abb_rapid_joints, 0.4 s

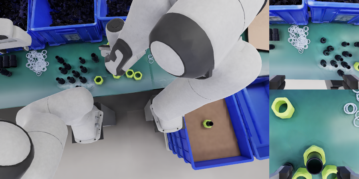R joints 25 1 13 -163 0 164 92, 284 -8 99, 0 0 -100, -17 -99 0, 62. L joints 15 -38 19 -157 14 121 67, 279 424 303, 0 0 -100, 2 -100 0, 78. Camera -81 -36 865, 22 -3 -97, -12 -99 0
T_ROB_R: MoveAbsJ [25.2,1.1,12.6,-163.2,0.0,164.3,92.3], vmax, fine, tool0;
T_ROB_R: g_MoveTo 61.9;
T_ROB_L: MoveAbsJ [15.2,-37.5,19.4,-157.2,13.7,120.5,67.3], vmax, fine, tool0;
T_ROB_L: g_MoveTo 77.9;

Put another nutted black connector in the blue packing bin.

T_ROB_R: MoveAbsJ [25.6,0.5,12.5,-163.3,0.8,163.8,92.3], vmax, fine, tool0;
T_ROB_R: g_MoveTo 64.1;
T_ROB_L: g_MoveTo 78.0;
